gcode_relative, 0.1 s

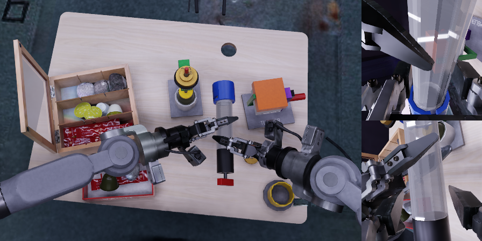R 420 -87 192, 36 71 -61, 10 -68 -73, 59. L 470 -103 191, 42 -87 -24, 3 28 -96, 40. Camera 169 -5 1165, 29 3 -96, 9 -100 0

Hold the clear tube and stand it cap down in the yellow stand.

T1 G91 G1 X-4.1 Y-9.4 Z7.6 A0.0 B0.0 C0.0 S59.2
T2 G91 G1 X0.0 Y0.0 Z0.0 A0.0 B0.0 C0.0 S0.0
